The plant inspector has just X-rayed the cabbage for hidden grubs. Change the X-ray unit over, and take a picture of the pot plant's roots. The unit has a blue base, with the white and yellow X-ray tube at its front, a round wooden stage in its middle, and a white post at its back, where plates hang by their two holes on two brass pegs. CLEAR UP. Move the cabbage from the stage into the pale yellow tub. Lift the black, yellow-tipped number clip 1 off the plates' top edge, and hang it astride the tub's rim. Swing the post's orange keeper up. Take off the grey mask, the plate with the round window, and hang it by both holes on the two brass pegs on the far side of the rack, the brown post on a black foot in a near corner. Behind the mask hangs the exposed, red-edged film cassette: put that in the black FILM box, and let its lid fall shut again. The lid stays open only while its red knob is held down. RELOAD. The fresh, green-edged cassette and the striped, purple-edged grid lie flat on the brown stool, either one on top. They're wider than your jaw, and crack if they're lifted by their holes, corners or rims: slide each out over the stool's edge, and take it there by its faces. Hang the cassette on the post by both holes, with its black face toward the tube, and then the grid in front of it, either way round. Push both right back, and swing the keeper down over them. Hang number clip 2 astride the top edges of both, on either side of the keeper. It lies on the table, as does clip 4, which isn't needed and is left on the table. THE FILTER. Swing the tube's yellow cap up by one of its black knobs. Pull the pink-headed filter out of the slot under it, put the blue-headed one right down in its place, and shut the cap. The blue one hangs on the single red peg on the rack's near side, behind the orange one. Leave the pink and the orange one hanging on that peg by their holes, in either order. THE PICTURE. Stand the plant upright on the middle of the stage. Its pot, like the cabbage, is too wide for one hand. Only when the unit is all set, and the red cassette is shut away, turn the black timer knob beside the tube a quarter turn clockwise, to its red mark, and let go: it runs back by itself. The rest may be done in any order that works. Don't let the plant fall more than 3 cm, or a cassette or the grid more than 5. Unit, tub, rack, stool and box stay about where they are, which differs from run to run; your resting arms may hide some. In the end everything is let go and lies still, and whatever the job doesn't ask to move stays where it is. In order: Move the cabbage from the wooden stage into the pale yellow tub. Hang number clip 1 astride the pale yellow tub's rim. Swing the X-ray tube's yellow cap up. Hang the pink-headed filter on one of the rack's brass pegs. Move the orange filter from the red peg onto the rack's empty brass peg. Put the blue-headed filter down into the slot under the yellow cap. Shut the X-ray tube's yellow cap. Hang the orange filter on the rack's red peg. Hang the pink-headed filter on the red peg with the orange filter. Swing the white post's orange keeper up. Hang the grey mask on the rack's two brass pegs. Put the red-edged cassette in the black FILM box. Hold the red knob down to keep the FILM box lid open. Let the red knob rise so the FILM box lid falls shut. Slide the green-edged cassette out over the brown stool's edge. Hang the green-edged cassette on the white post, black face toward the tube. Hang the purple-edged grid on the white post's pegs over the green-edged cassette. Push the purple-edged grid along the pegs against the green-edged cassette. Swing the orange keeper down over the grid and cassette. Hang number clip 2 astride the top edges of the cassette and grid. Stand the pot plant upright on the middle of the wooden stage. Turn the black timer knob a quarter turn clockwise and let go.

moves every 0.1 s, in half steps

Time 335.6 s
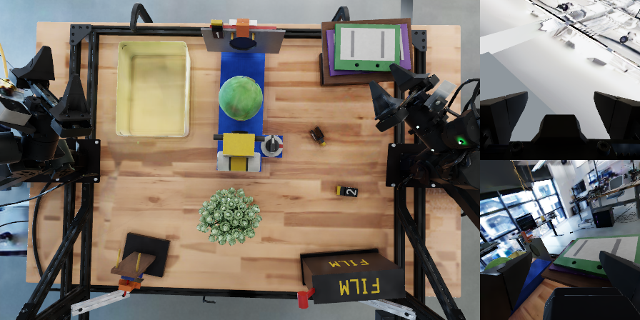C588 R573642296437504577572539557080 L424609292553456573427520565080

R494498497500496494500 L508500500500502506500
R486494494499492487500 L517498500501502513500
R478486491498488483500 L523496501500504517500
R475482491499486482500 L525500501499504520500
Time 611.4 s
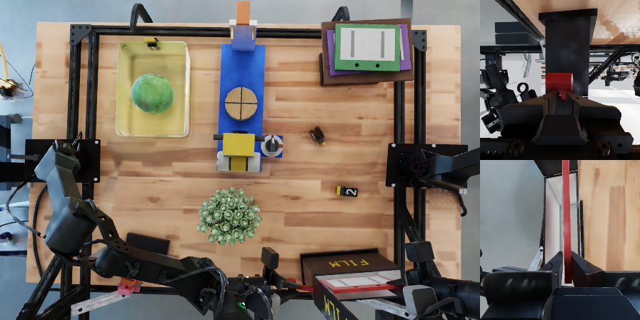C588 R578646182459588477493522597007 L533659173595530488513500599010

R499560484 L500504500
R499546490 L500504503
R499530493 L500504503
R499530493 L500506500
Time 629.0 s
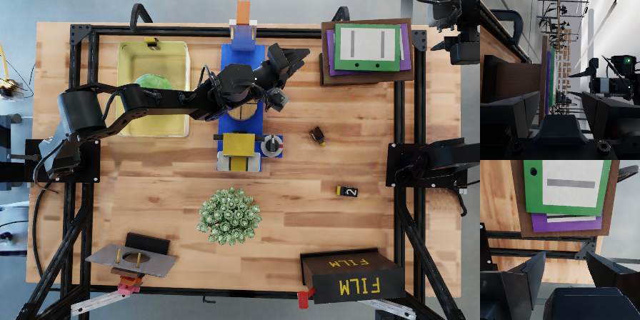C588 R603643316498600501498499600047 L536650311589502546501400503050

L498498507
L498500507503498500500
L498498507504498499500
L498498504
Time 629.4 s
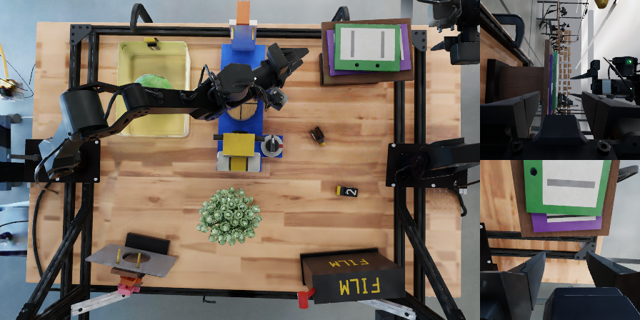C588 R603643316498600501498499600047 L536651312588502547501400501050

L497498506
L498496504
L501496501
L501494501
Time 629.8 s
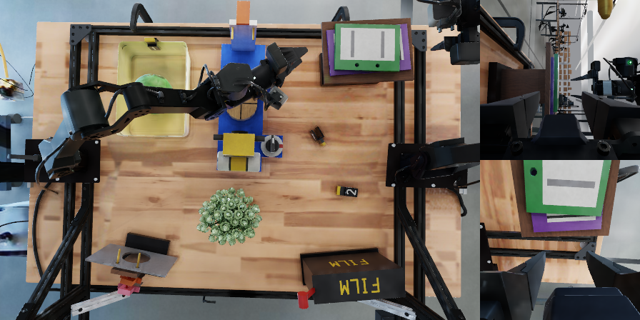C588 R603643316498600501498499600047 L535652313588501548501400500050

L501492501
L500492500
L500490500
L500494500
L500496500
L500496500
hold
L500496500
L500496500
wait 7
R484512498500500497500
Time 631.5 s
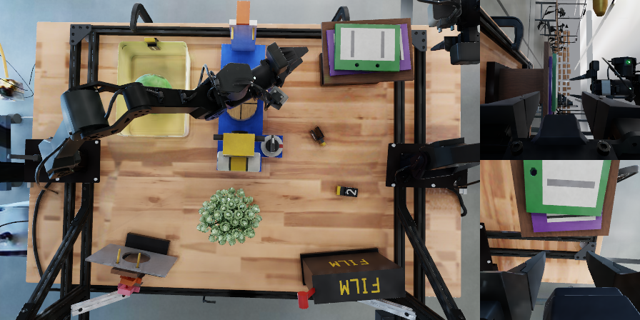C588 R603644316498600501497499600047 L535651313588501548501400500050

R469528496
R462534498
R466532499
R477526499
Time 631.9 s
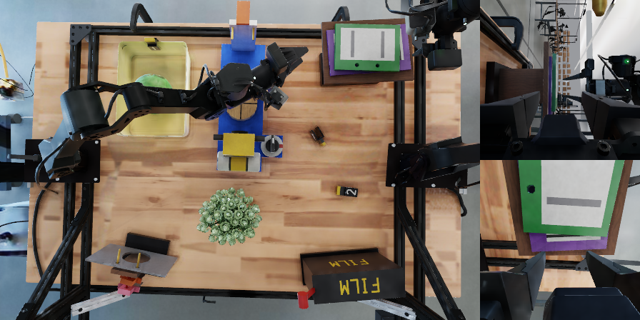C588 R596650316500600501497499600047 L535651313588501548501400500050

R489522500
R496522501
R499524501
R489514500
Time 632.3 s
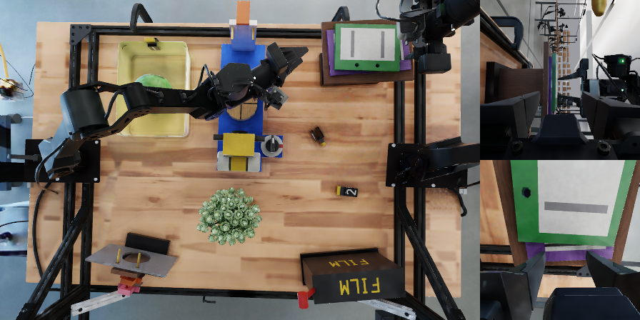C588 R595654316500600501497499600047 L535651313588501548501400500050

R475504499
R467500501
R469500499
R469500499
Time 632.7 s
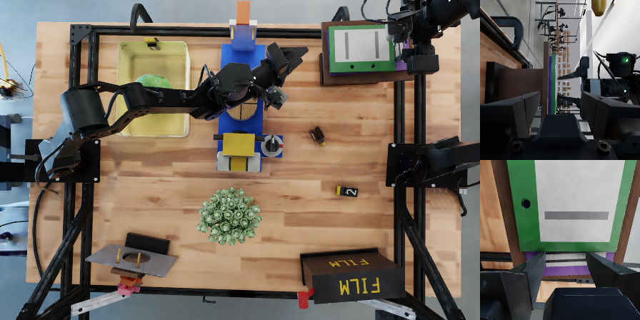C588 R589654315500600501497499600047 L535651313588501548501400500050

R469500499
R467498501
R469500499499500501500
R469500499
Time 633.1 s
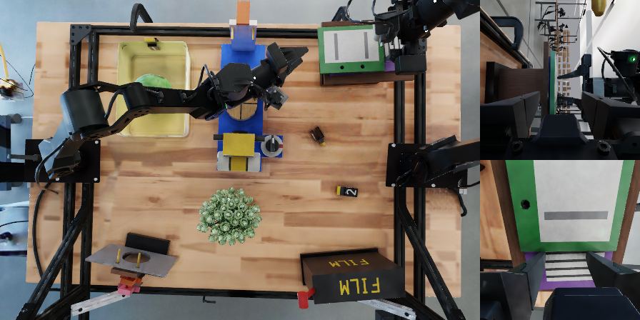C588 R583654315500600500497500600047 L535651313588501548501400500050

R469500499
R469500499
R469500499
R484470501
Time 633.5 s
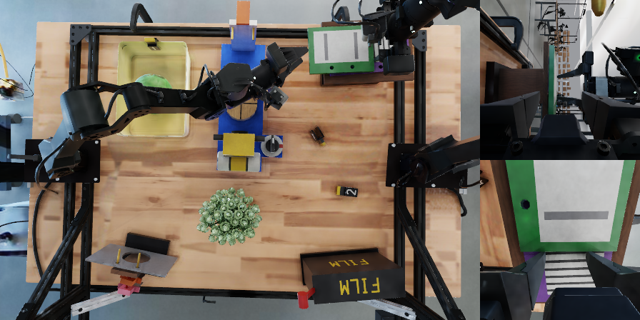C588 R577653316500600501497499600047 L535651312588501547501400500050

R501440499
R499424484507496504500
R491424467510490507500
R481440454514486512500
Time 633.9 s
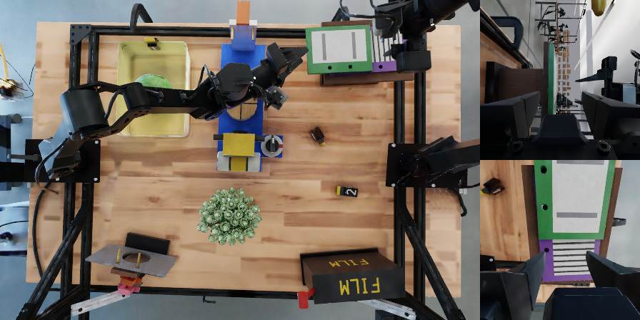C588 R576640311496600505494495600047 L535651312588501547501400500050

R480458447514486514500
R482474449512486513500
R487486471510492507500
R491490476507494507500
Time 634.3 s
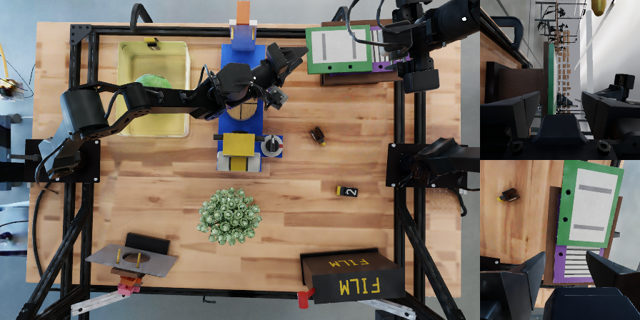C588 R573635303488599512486487598047 L535651312588501547501400500050

R494488476507492507500
R494488473507492507500
R495492477506494506500
R495494483504496504500
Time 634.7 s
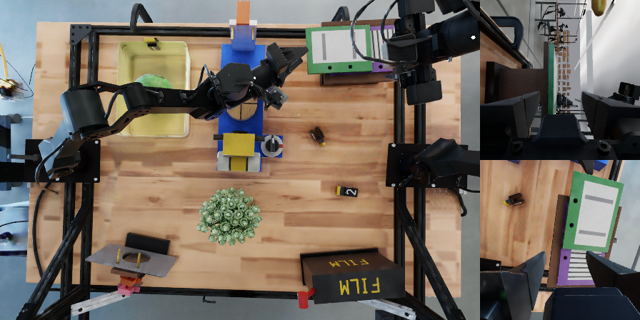C588 R572633298484597515482482597047 L535651312588501547501400500050

R496494490
R496494490503498503500
R497496491503496503500
R499496490
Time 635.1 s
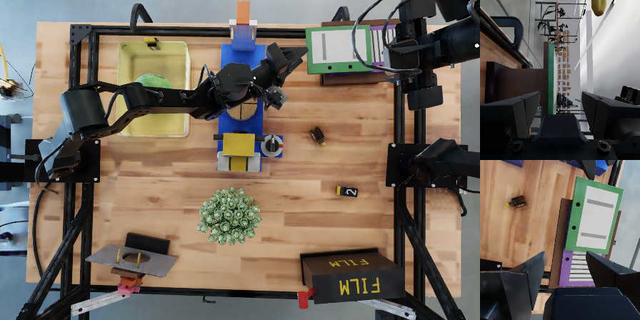C588 R572632297482597517481480596047 L535651312588501547501400500050

R497496491503496503500
R499496490
R499498490503498503500
R497498494
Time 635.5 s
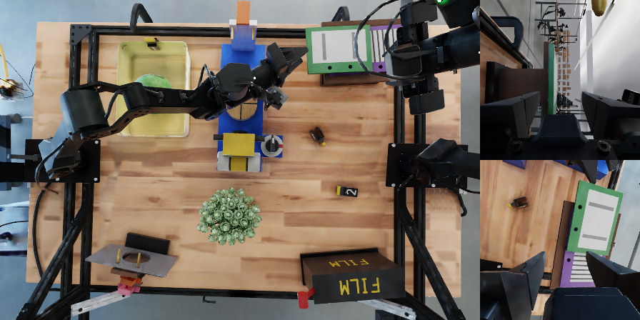C588 R571632295480596518480478595047 L535651312588501547501400500050

hold
hold
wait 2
L508498506
L517496509
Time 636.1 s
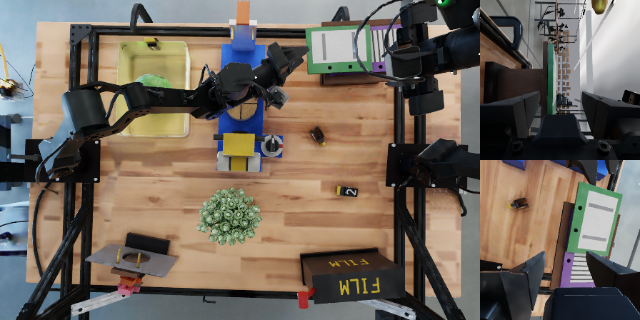C588 R571631295479596518480478595047 L536651313588500548501400500050

L520498509
L515500510
L514498509
L513500507
